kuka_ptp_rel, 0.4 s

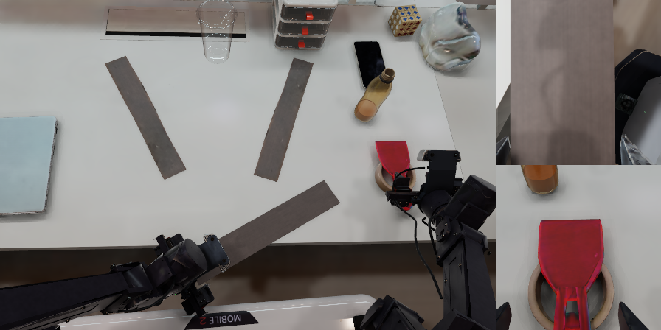R joints -37 65 28 -4 -25 -21, 295 -424 95, 79 -5 -61, -7 -100 0, 67. L joints -64 82 31 -10 -6 2, 147 44 4, 26 -36 -89, -89 -45 -8, 76. Camera -3 10 859, 41 -10 -91, -8 -99 7

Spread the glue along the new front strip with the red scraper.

R: PTP_REL {A1 -6.22, A2 -3.52, A3 1.47, A4 -12.15, A5 -1.69, A6 -7.25}
R: GRIP(61.7)
L: PTP_REL {A1 1.21, A2 0.45, A3 -0.31, A4 0.66, A5 1.90, A6 -0.31}
L: GRIP(49.7)
